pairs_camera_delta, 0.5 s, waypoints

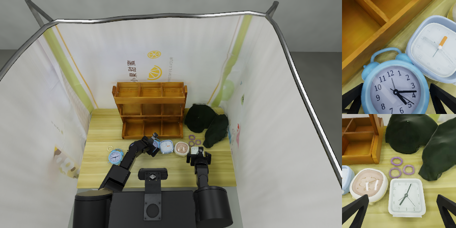R 168 246 1308, 0 -42 91, 100 3 2, 99. L -120 217 1409, 36 12 93, 72 60 -36, 93. Camera 1355, 3 -52 -85

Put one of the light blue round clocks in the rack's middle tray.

R: position x=+6 y=+31 z=+20 rotation rx=-3.3 ry=+0.4 rz=+0.5 | L: position x=-2 y=+2 z=+3 rotation rx=+0.1 ry=-0.9 rz=+0.4
